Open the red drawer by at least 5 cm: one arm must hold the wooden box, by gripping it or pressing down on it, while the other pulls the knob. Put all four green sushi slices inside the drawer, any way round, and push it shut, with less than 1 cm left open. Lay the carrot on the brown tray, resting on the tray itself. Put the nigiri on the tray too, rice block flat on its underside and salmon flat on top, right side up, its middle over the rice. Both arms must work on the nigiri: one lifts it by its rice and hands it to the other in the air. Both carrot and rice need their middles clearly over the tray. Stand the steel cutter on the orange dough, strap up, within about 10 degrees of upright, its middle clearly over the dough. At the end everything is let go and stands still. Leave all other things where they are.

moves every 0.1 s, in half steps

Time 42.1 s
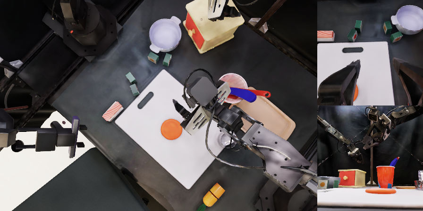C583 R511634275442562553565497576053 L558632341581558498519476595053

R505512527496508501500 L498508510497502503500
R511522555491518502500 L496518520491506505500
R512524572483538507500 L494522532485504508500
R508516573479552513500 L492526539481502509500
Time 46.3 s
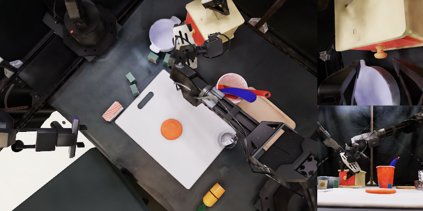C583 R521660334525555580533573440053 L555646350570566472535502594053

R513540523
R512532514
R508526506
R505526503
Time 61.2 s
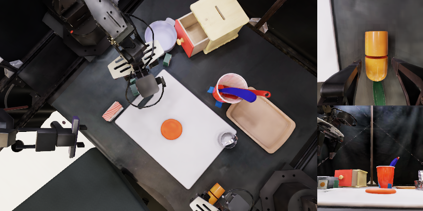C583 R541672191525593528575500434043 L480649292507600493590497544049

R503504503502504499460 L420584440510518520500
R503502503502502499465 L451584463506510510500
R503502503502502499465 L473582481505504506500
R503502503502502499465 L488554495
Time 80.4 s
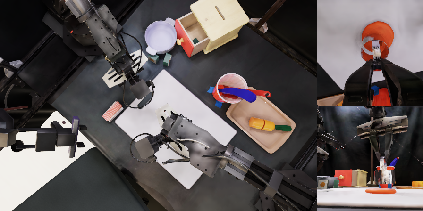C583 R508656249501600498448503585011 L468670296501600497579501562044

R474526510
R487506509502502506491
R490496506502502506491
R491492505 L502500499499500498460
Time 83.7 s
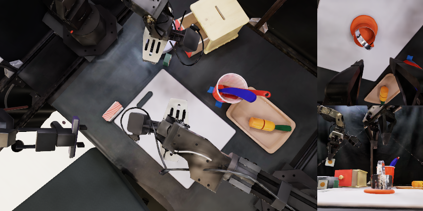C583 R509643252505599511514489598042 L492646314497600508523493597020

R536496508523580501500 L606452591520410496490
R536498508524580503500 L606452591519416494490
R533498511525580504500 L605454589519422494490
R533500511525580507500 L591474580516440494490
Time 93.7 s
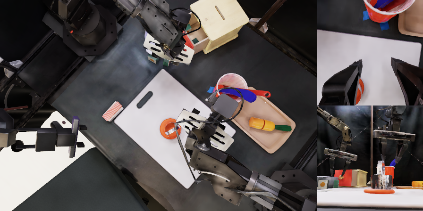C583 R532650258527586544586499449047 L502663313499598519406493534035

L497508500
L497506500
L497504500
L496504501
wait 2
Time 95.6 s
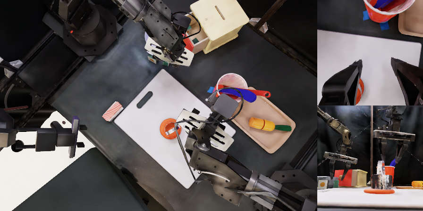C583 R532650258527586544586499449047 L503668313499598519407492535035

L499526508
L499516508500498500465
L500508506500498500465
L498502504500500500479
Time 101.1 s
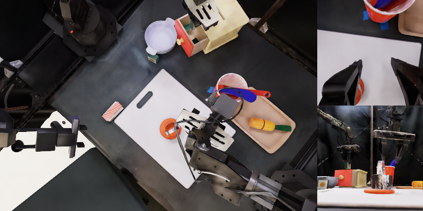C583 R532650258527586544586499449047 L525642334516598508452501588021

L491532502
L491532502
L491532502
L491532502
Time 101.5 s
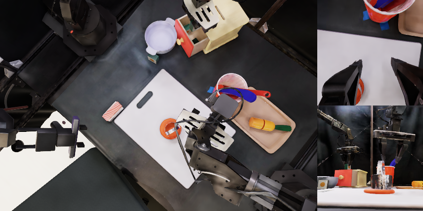C583 R532650258527586544586499449047 L525645334516598507452501588021

L491532502
L491532502
L490534504
L490532504
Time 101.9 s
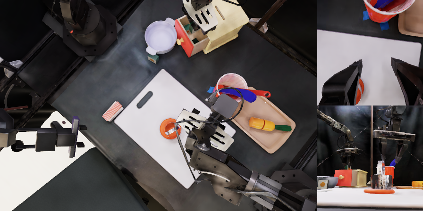C583 R532650258527586544586499449047 L525647334516598507453501588021

L490532504
L490532504
L490530504
L490530504
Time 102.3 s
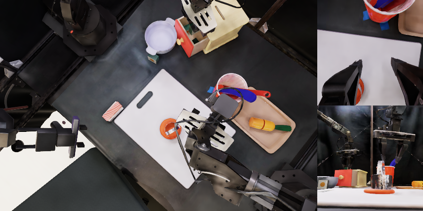C583 R532650258527586544586499449047 L525650334516598507453501588021

L490532504
L490532504
L491532505
L491532505
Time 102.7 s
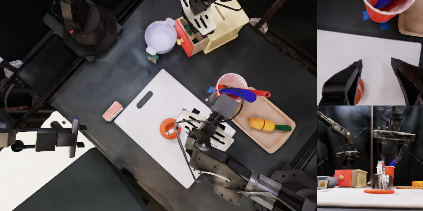C583 R532650258527586544586499449047 L525653334516598507453501588021

L491530505
L490532506
L491532508
L490532506
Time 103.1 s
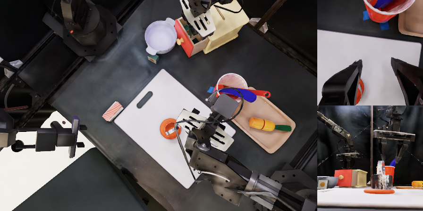C583 R532650258527586544586499449047 L526655334516598507453501588021

L491530508
L492532507
L491532508
L491532508
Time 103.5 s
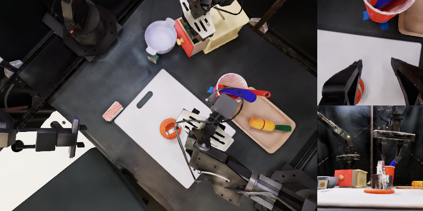C583 R532650258527586544586499449047 L526658334516598507453501588021

L491532508
L491530508
L490524506
L488520505
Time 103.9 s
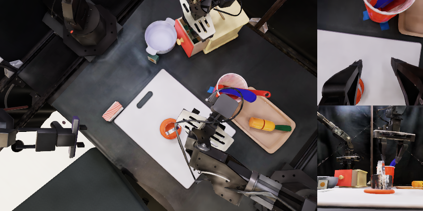C583 R532650258527586544586499449047 L527660335516598508453501588021

L487518503
L487516506
L490512504
L494506502
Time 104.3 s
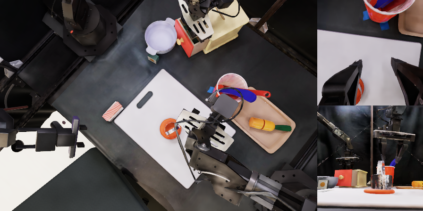C583 R532650258527586544586499449047 L525661335514599508452500588021

L497504503
hold
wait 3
L500500500500500500514
L499500498500500500511
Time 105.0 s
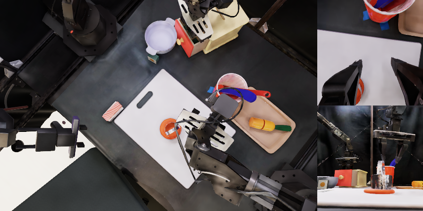C583 R532650258527586544586499449047 L525662336513599508452499588026

L499500498500500500509
hold
hold
hold
L502472496
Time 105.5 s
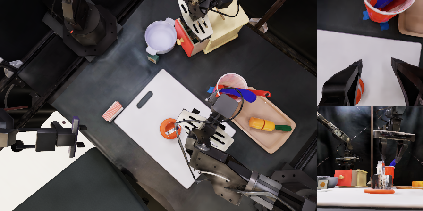C583 R532650258527586544586499449047 L525662336513599508452499588031

L506442495
L498402491
L489372488499500493500
L443406478511490485505
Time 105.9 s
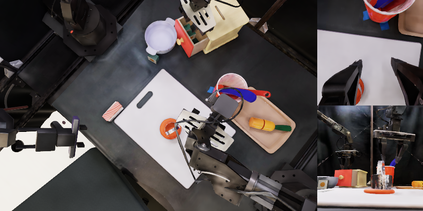C583 R532650258527586544586499449047 L522648335512599510449498586032

L407450470523480480505
L383500461534472472508
L379526460542468469506
L389536446545466463509
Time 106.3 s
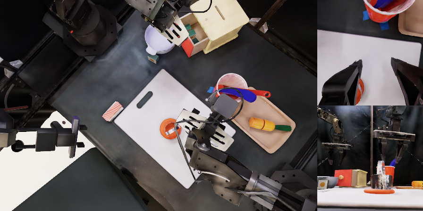C583 R532650258527586544586499449047 L503647328524591533429493571041

L399540434545468460506
L419540420542472460508
L431542412542476463505
L450550424533484474505
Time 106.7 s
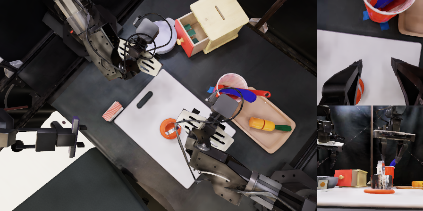C583 R532650258527586544586499449047 L488654314535573558416498554050

L466552434523490480500
L492550475512494489500
L508548503506498495500
L513528512
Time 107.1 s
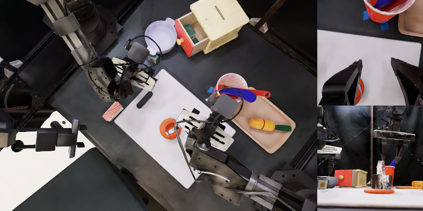C583 R532650258527586544586499449047 L486663309538567563414501551052

L506514513
L501504510
L499502508
L499502508
L499502508
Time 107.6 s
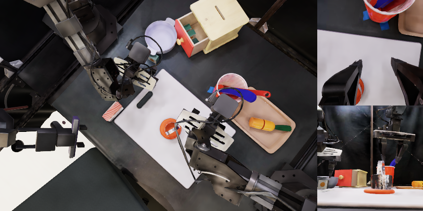C583 R532650258527586544586499449047 L486664310539567564414501551052

L499500508
L500500506
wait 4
L503504503
L508510506
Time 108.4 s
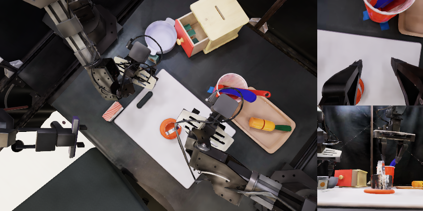C583 R532650258527586544586499449047 L486664311538566565414500551052

L508508506
L505506503
hold
hold
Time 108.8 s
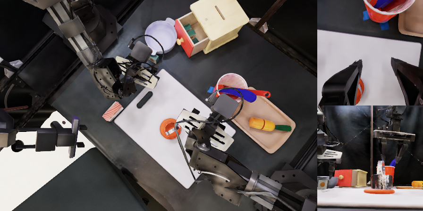C583 R532650258527586544586499449047 L487665312538566565414500551052

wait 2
L504508507
L509518516
L514524522
L515526524
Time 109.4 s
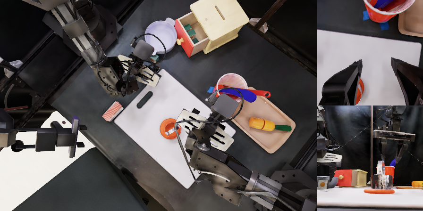C583 R532650258527586544586499449047 L489668314538566565414500551052

L514524522
L512522519
L506512513
L502506506
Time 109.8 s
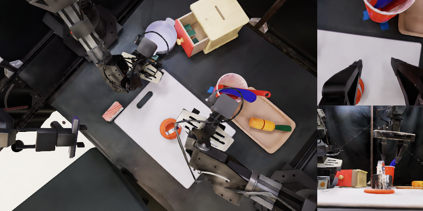C583 R532650258527586544586499449047 L491671317538566565414500551052

hold
hold
L500500500500500500460
L500500500500500500460
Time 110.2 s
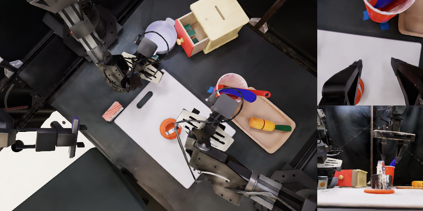C583 R532650258527586544586499449047 L491671317538566565414500551038

L502500499500502500461
L500500500500500500465
L500498500500500500465
L500500500500500500465
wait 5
L482488473
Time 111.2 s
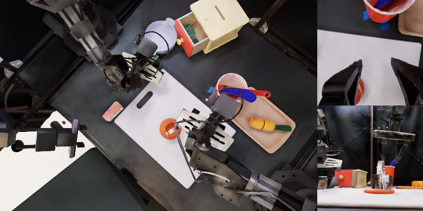C583 R532650258527586544586499449047 L490671317538566565414499551036

L467474447
L467428438497506503490
L477388443492510507490
L511360479485518510490
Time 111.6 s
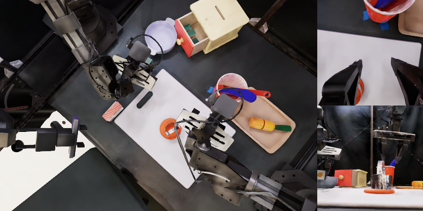C583 R532650258527586544586499449047 L486662311538566564415497553036

L536354508481524514490
L567364537478530517490
L584376554475532517490
L605414568475534514490
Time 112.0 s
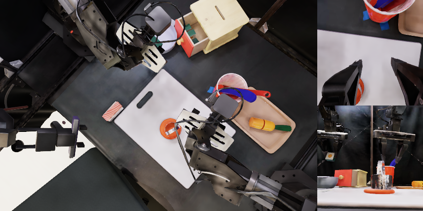C583 R532650258527586544586499449047 L496639317538579548430491571036

L620444576474534510490
L627470578477532507490
L625478579477530504490
L607500561482524500490
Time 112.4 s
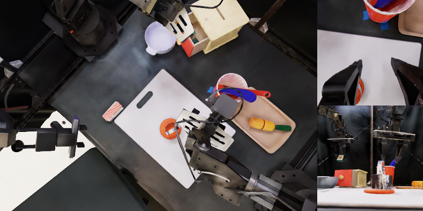C583 R532650258527586544586499449047 L515636332537588530446494584036

L590520548485518498490
L558532521490512495490
L537534505495506494490
L519522497498502494490
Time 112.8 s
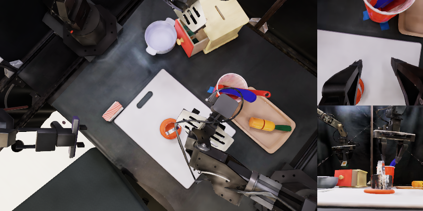C583 R532650258527586544586499449047 L523642337539589523451498587036

L512508495
L510498496
L509496495
L509494495
L509496495
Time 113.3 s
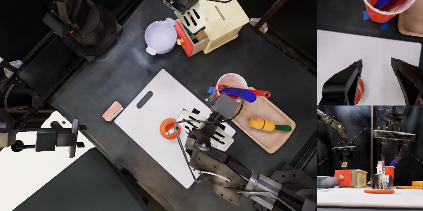C583 R532650258527586544586499449047 L523643337539589523451499587036

L507496496
L506496498
L506494498
L504494499
L503496497
L503496497
L503496497
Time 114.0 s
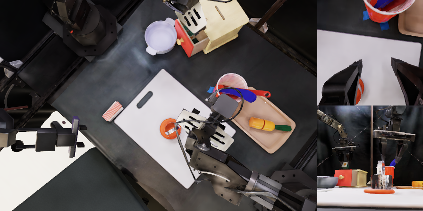C583 R532650258527586544586499449047 L524643337540589523451499587036

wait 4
L503508500
L503512500
L503514500
L501516502
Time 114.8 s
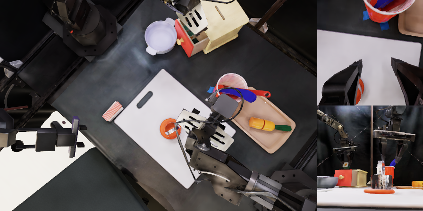C583 R532650258527586544586499449047 L525644336541588523452500587036

L498520501
L497522503
L494524502
L493526504
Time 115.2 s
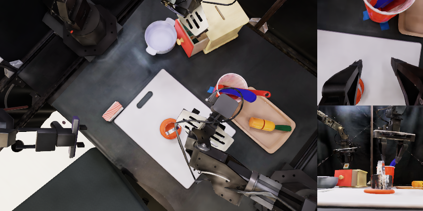C583 R532650258527586544586499449047 L526645336542588522452501587036

L493524504
L493524504
L491526505
L491526505
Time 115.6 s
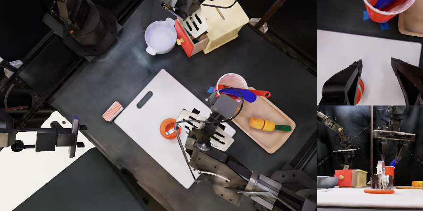C583 R532650258527586544586499449047 L526648336542588522452501588036

L491524505
L491526505
L491524505
L491526505
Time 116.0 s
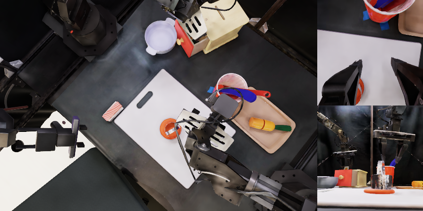C583 R532650258527586544586499449047 L526650336542588522452501588036

L492526507
L492524507
L494524508
L492524507
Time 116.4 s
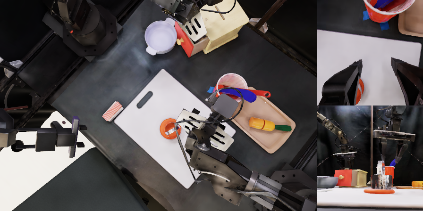C583 R532650258527586544586499449047 L527652335542588522452501588036

L491524508
L494524508
L495526510
L494524511
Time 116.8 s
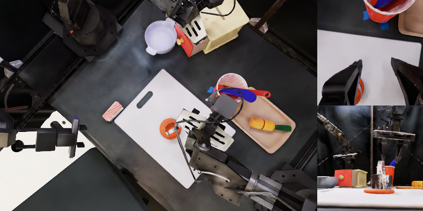C583 R532650258527586544586499449047 L527655335542588522452501588036

L495524512
L495524512
L495524512
L494518511
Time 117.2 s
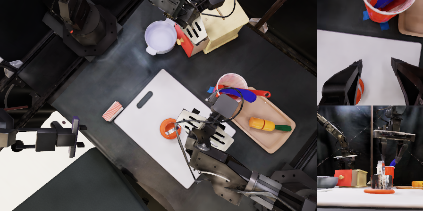C583 R532650258527586544586499449047 L528657336542588522452500588036

L489512509
L489510509
L489510509
L491508508
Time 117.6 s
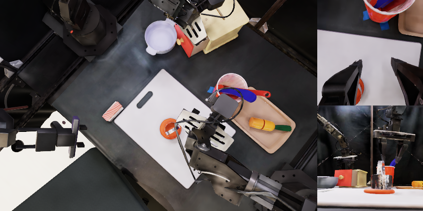C583 R532650258527586544586499449047 L528658336541588522452500588036

L492508507
L495504504
L497502503
hold
hold
hold
hold
hold
L500500500
L500500500
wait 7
L500500500500500500514
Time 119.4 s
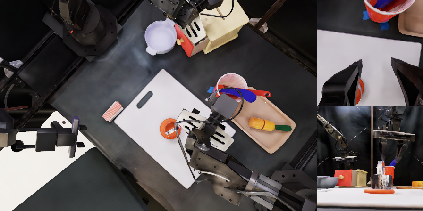C583 R532650258527586544586499449047 L527659337541589523452500588036

L500498500500500500509
L500500500500500500507
L503498497
L503498497
